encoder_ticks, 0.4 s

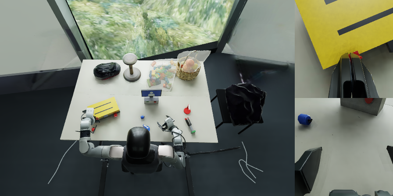R joints 8 -29 -5 -18 19 20 37, 283 -148 41, 76 55 -35, 58 -81 -1, 83. L joints -12 81 7 10 -64 65 -17, 287 366 78, 56 0 -83, 1 -100 1, 0. Camera -144 -41 1193, 47 1 -88, 1 -100 0
2135,1719,1995,1847,2262,2276,2466,83,1910,2968,2124,2162,1316,2787,1858,0

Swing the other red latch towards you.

2135,1719,1995,1847,2262,2276,2466,83,2198,2882,2367,1961,1252,2787,1974,0
